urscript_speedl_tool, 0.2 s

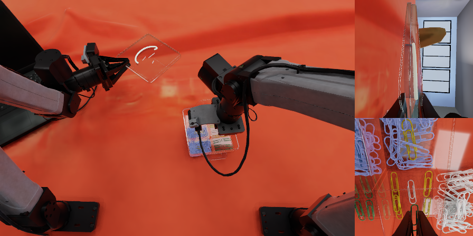R 123 519 198, 1 100 2, -11 -2 99, 7. L -166 452 376, 85 10 52, 8 -100 6, 14. Camera 565, -1 92 40, 100 1 0

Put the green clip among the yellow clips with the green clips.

speedl(in_tool([-0.002, 0.003, -0.007, 0.00, 0.00, 0.00]), a=5) # right
rq_move(247) # right
speedl(in_tool([0.000, 0.000, 0.000, 0.00, 0.00, 0.00]), a=5) # left
rq_move(234) # left
